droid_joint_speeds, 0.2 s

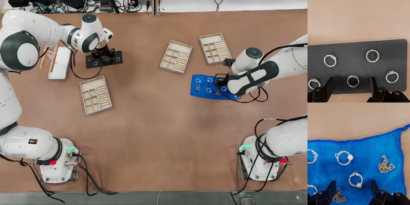R joints 6 7 11 -160 -3 168 30, 355 -406 22, -1 1 -100, -17 -99 -1, 68. L joints -7 34 -13 -113 15 146 -35, 571 324 15, 0 1 -100, 9 -100 -1, 68. Camera -113 14 1035, 35 1 -93, -1 -100 -1

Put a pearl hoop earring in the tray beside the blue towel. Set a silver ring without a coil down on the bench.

[-0.02, 0.00, 0.01, 0.00, -0.03, 0.00, 0.02, 0.24, 0.00, 0.00, 0.00, 0.00, 0.00, 0.00, 0.00, 0.23]
